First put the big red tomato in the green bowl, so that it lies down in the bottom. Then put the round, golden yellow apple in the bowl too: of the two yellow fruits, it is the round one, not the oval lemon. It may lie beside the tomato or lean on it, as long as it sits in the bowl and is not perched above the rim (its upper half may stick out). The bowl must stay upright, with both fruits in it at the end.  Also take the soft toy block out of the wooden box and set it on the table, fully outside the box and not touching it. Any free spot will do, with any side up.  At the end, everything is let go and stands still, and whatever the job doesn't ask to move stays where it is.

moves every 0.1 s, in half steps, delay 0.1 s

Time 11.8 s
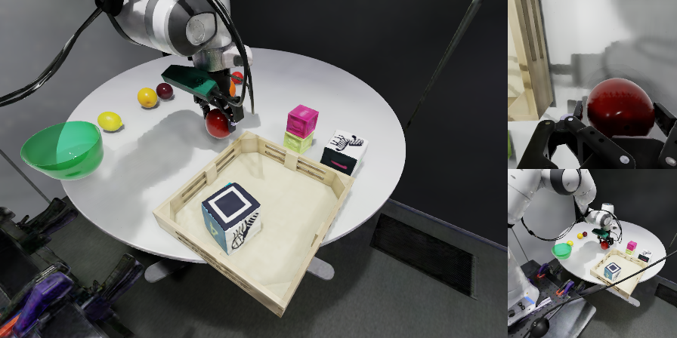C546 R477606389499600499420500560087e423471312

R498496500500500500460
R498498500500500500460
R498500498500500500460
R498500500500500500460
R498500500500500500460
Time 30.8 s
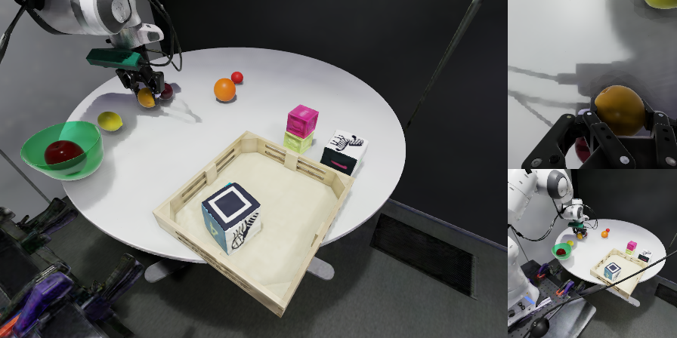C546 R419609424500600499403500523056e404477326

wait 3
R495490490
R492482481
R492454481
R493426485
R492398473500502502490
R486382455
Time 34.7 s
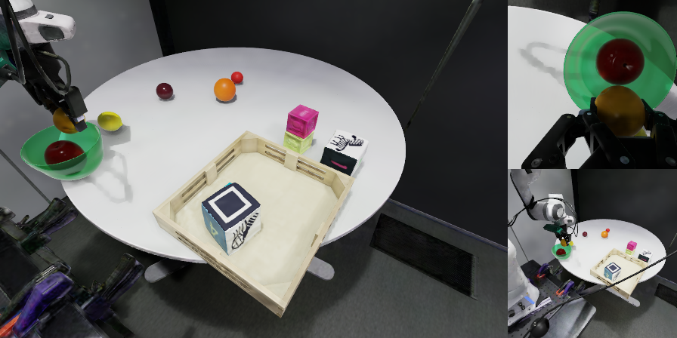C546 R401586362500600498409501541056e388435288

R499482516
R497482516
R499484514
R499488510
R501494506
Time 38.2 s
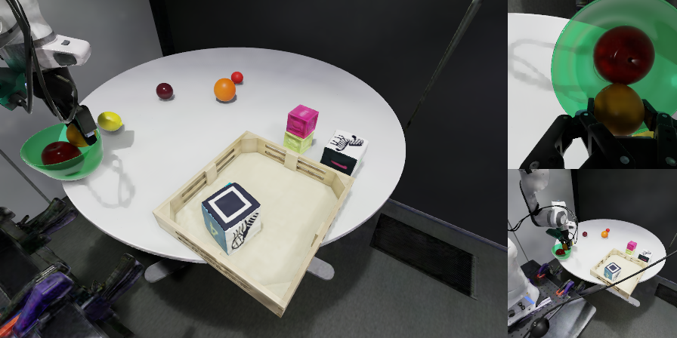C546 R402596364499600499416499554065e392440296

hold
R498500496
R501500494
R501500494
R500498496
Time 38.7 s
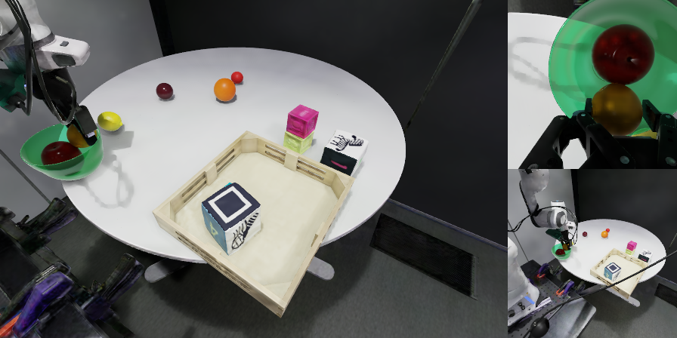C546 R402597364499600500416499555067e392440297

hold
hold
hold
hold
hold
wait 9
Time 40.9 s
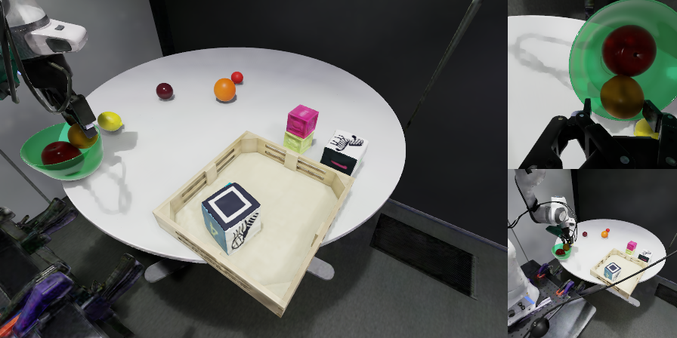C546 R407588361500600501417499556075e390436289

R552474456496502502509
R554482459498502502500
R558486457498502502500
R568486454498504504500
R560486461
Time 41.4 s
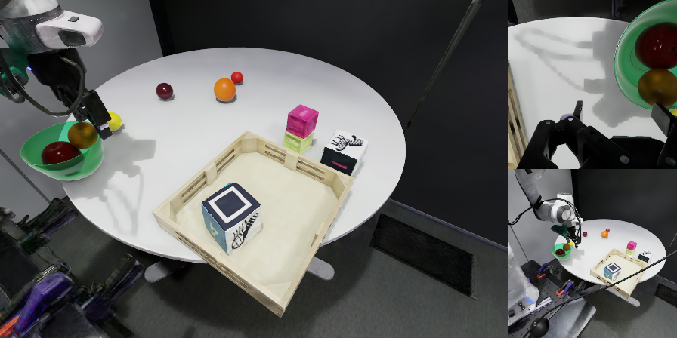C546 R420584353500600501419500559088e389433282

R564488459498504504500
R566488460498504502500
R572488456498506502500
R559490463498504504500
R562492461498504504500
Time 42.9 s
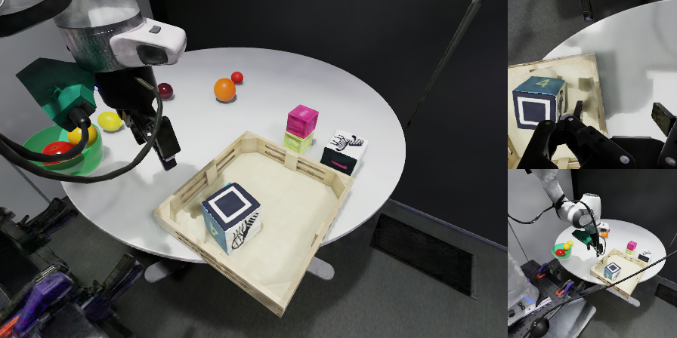C546 R459579329502600500429501570088e396432274

R572516476497504506500
R577518475497504506500
R579518475497504506500
R587520470497504506500
R568518478497502506500
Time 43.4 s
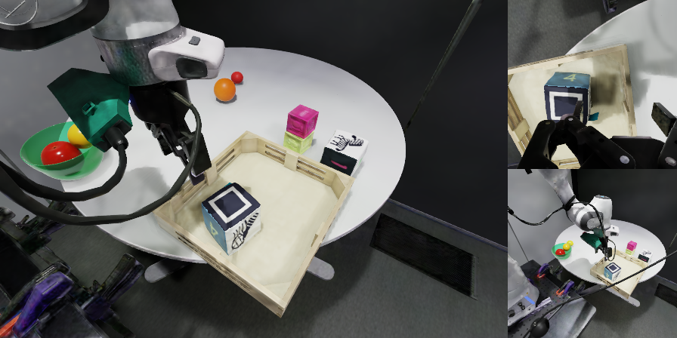C546 R472579322502600500432501574088e401434274

R566520480499502506500
R560522483499502506500
R558522485499502506500
R549522488497500508500
R543524492497500508500
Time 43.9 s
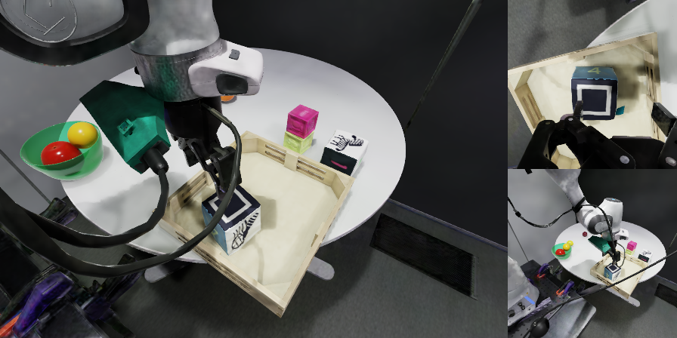C546 R483580317502600500435501576088e406436275

R539526495499498506500
R534526497499498506500
R530526497
R528526496
R522522500
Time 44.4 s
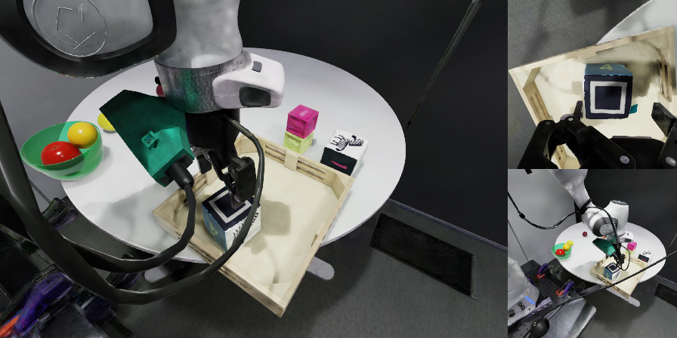C546 R487582314501600500435501576088e410437276

R518526504
R516528505
R516530505
R516526505
R516522505
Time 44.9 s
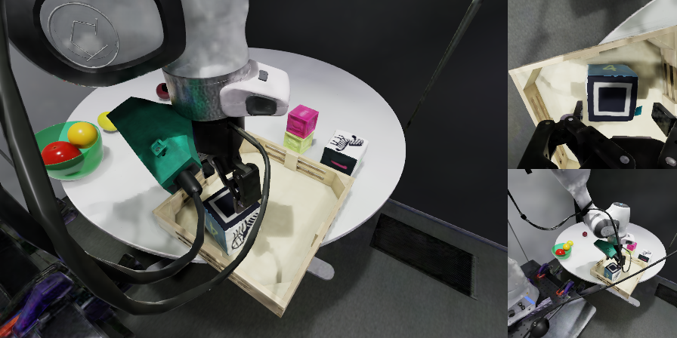C546 R488584313500600499435500576088e412439277

R515518507
R515516507
R514514505
R510512503
R504508502
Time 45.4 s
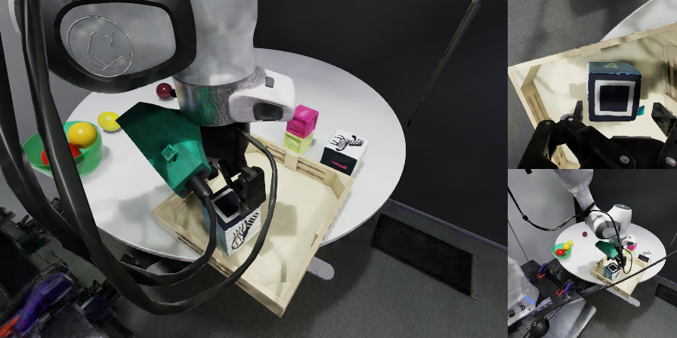C546 R490586314499600500435500576088e414440278

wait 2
R496496500
R496494500
R496496500
R496496500
R496496500
R496496500
R496496500
R496496500
R496506500
R494518499
R496534498
R496548498
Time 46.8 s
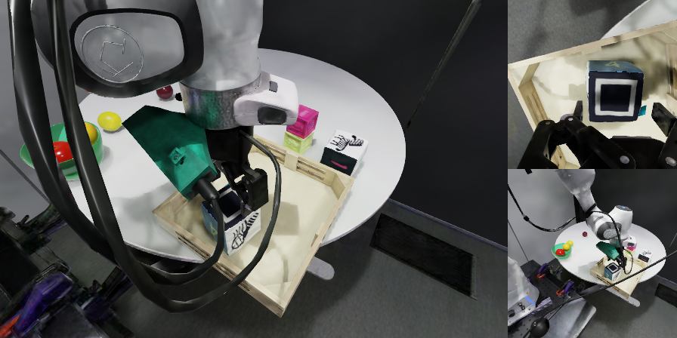C546 R490588315499600500434499576088e416441279

R500552498
R504554500
R506548503
R508542505
R507538507
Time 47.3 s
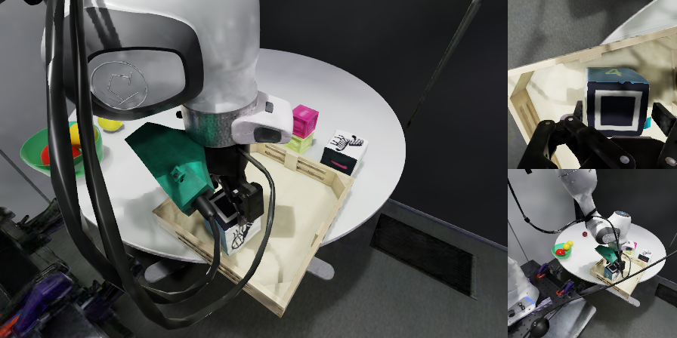C546 R489594313497600499435499576088e418443281

R509532507
R509532509
R511532509
R511528509
R511524511
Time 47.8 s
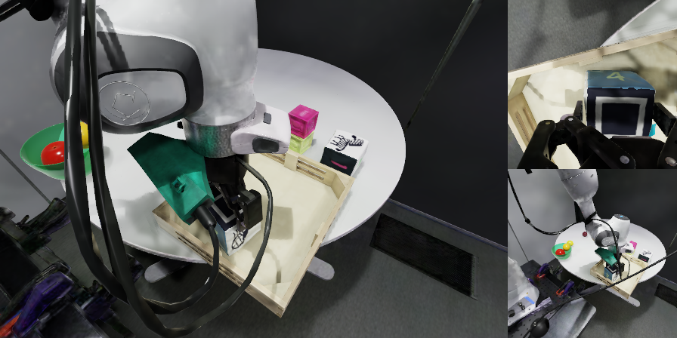C546 R489597313498600499435499576088e420445282

R511520511
R511518511
R511516511
R509516511
R507514509
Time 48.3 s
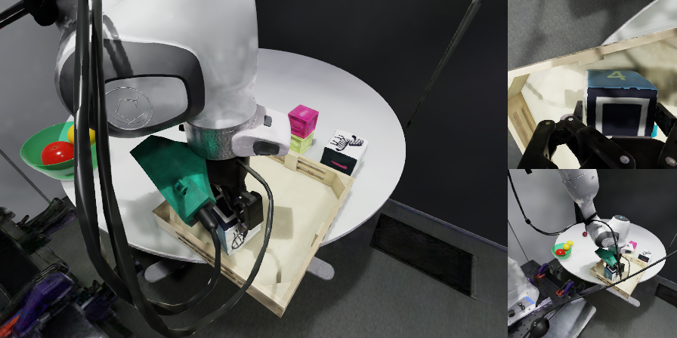C546 R489598314498600499435500576088e421446282

R506512505
R504506500
hold
hold
R500496498
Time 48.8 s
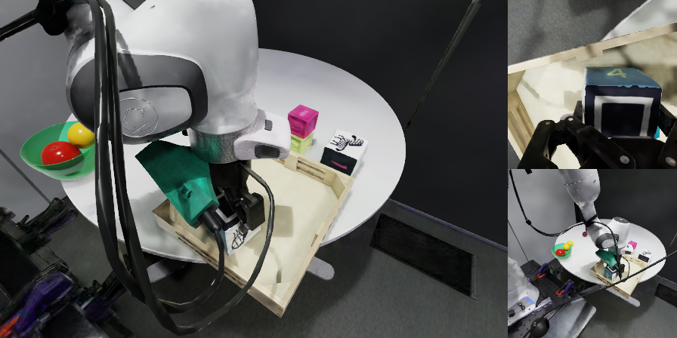C546 R490600315499600500435500576088e423447283

R500496498
R498496500
R498496500
R498496500
R498496500
R498496500
R498496498
R498496498500500500460
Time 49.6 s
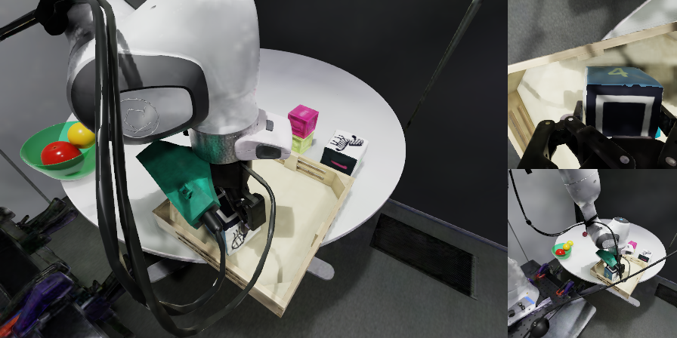C546 R490600314499600500435499576088e423447283

R498496498500500500460
R498496498500500500460
R496498498500500500460
R496500498500500500460
R496500498500500500460
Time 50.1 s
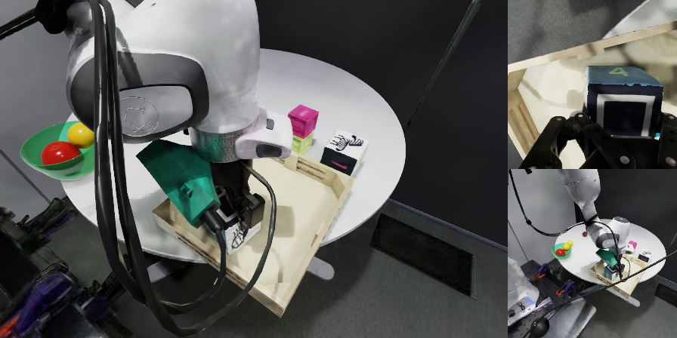C546 R491600315499600500435499576072e423447283

R496500498500500500460
R496500498
R496500498
R496500498
hold
R494488497
R492474497
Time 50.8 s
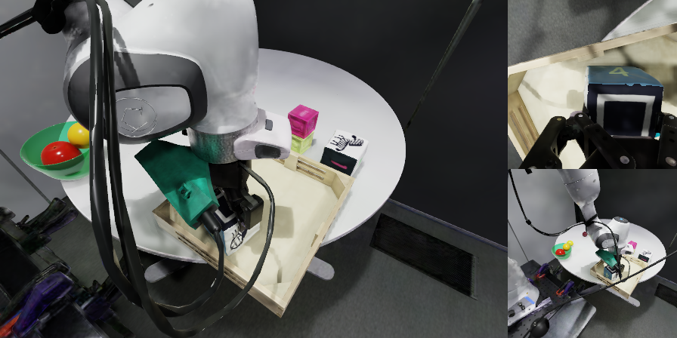C546 R490600314499600500435499576072e422447282

R494444497
R496416500
R475400514
R451394528
R430418542
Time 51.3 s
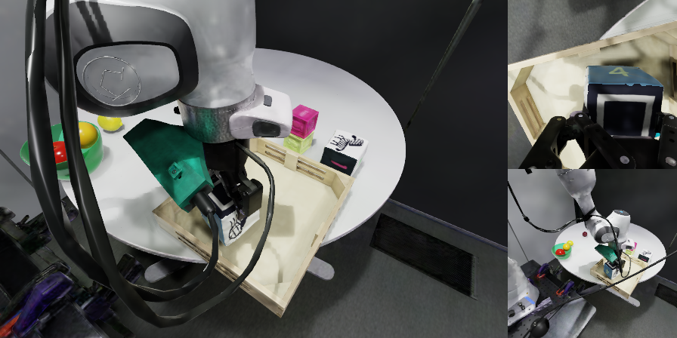C546 R489590315500600501434499575072e416442280

R415442551
R411464554496502502490
R432480538494504501490
R437488537494504501490
R436492539494504499490
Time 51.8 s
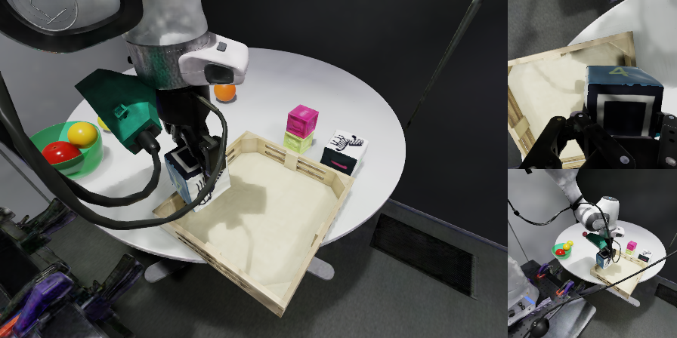C546 R475580325499600502433498574072e405435277

R430492548494504499490
R442492541496504500490
R442498543
R442504545
R435508551496504498490
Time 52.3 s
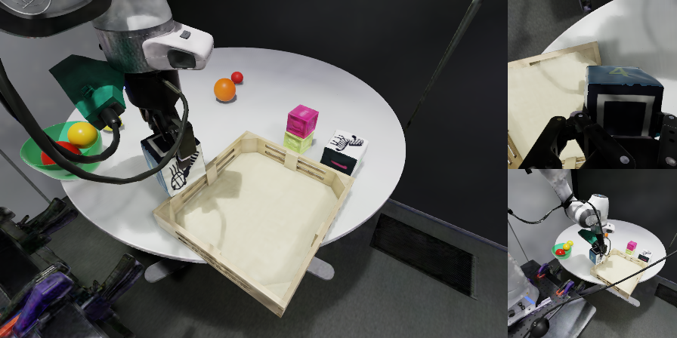C546 R463580333498600501433498574072e400434278

R448508546
R450518548498504496490
R452530548498504496490
R450540548498504496490
R462558543
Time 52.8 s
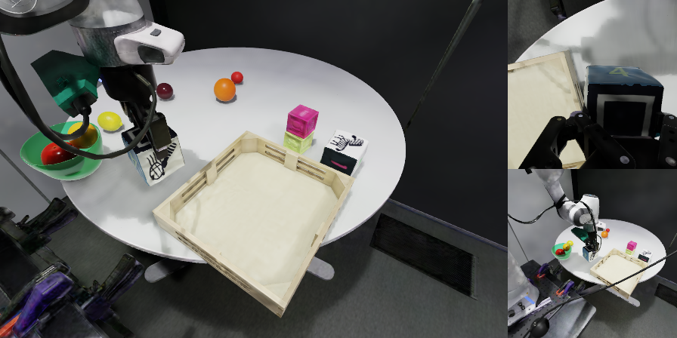C546 R451583341497600500433498575072e398434280

R477568534
R490570525
R500558520
R506550519
R510544519
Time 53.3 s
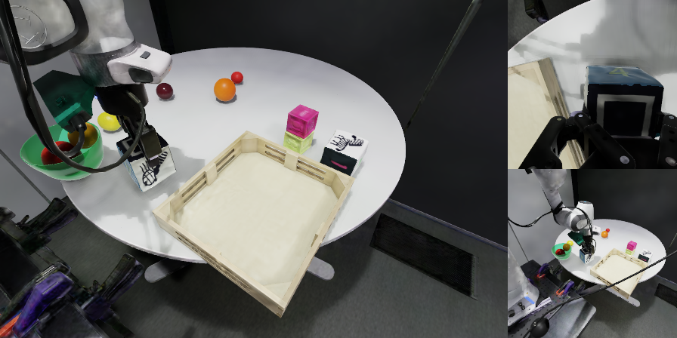C546 R445592344498600500433499575072e401437286

R512538519
R512536519
R514534519
R514528519
R514528519
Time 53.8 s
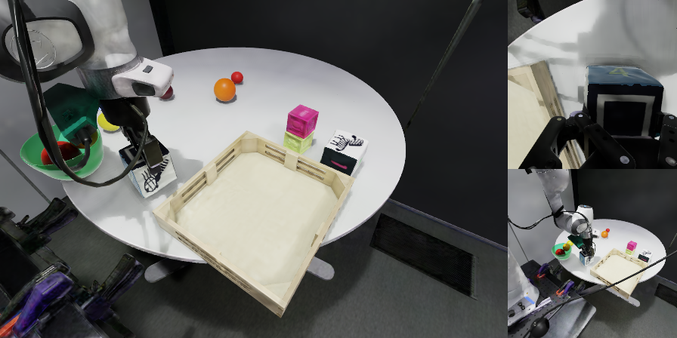C546 R444597344497600500434498575072e404440289

R514528519
R514528519
R515524517
R515520517
R515516517
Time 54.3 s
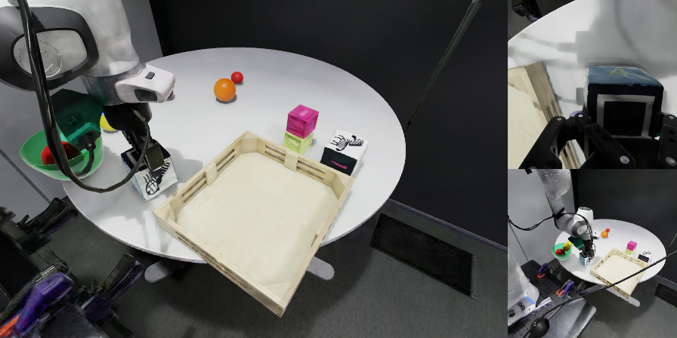C546 R444599344497600500434498575072e406441291

R515514517
R515512517
R513512515
R509510511
R506508505
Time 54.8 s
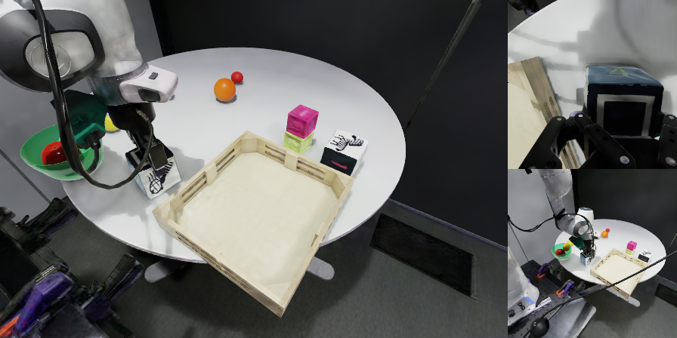C546 R446600346499600500434499575072e406442293

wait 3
R498498498
R498498498
R498498498
R498498498
R498498498
R498498498
R498498498
R498498498500500500517
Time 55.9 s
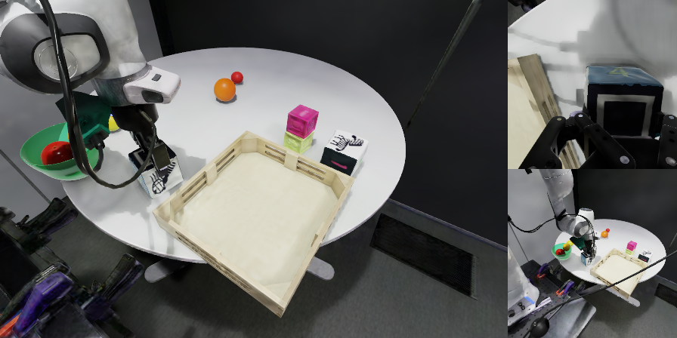C546 R446601347499600499435500576072e407443294

R498498498500500500517
R498498498500500500517
R498498498500500500510
R498498498
R498498498
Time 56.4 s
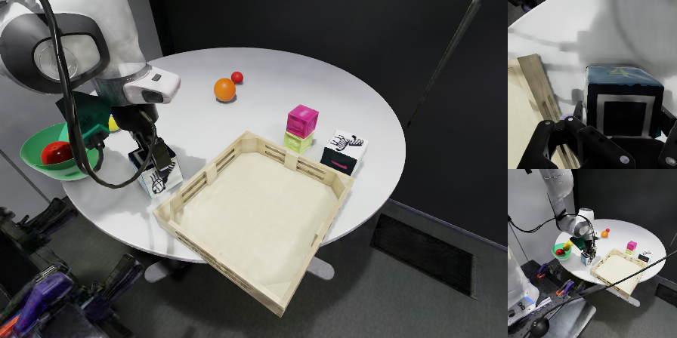C546 R446601347499600499435500576088e407443294

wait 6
R496484496
R495470493
R495438493
R495412493
R493386491
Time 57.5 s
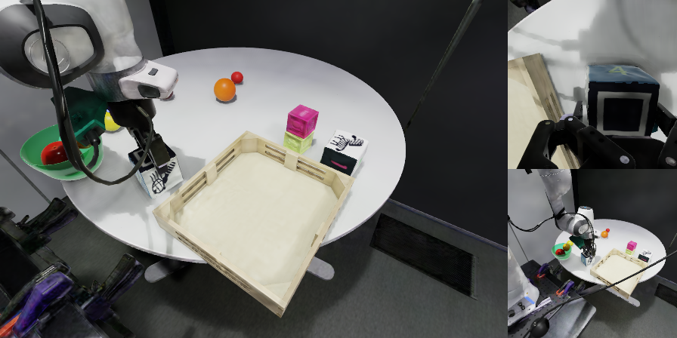C546 R447597346500600500435500576088e405441291

R491370491
R489386491
R487408491
R485448491
R485478493499500506500
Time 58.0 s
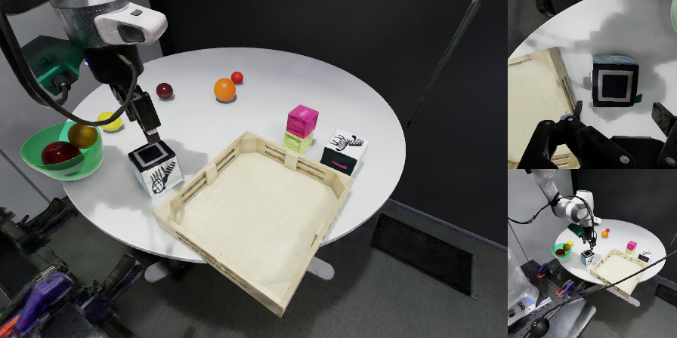C546 R447578346502600500435501576088e394433279

R486496495499500508500
R488502497499498508500
R490502499499498508500
R492500501499498506500
R494500501
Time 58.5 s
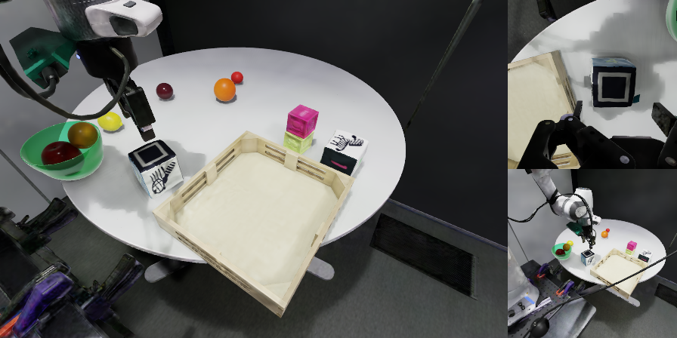C546 R446576345501600500435500576088e392432277

hold
hold
R502498504
R504498504
R504498502
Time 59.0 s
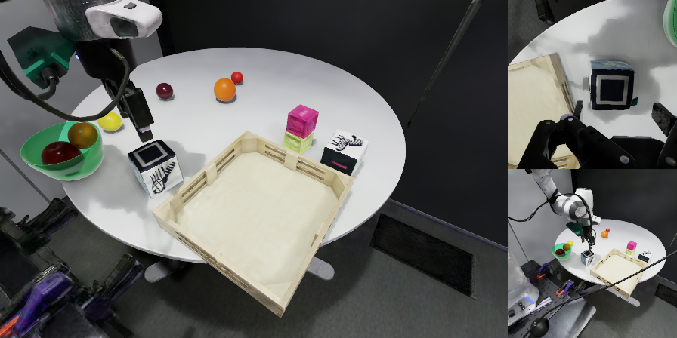C546 R445576345499600500435500576088e392432277

hold
hold
hold
hold
hold
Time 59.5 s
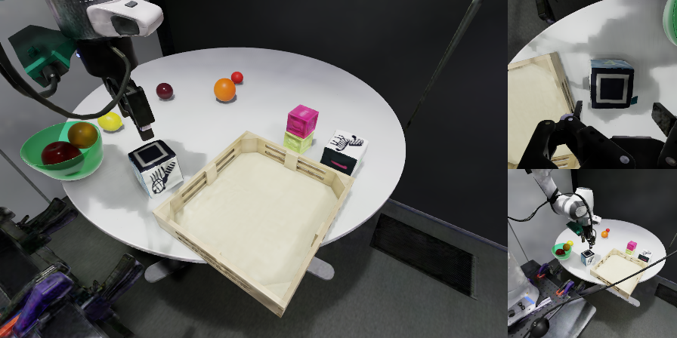C546 R446576346499600500435500576088e392432277

hold
hold
hold
hold
hold
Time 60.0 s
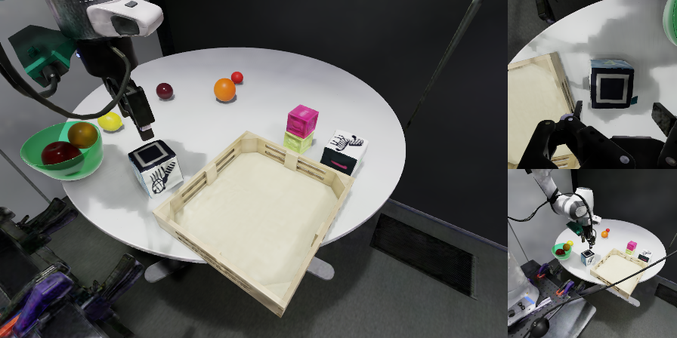C546 R446576345499600500435500576088e392432277

hold
hold
hold
hold
hold
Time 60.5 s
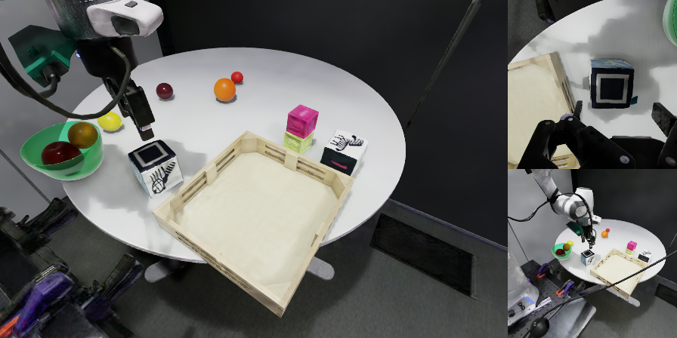C546 R446576345499600500435500576088e392432277

done
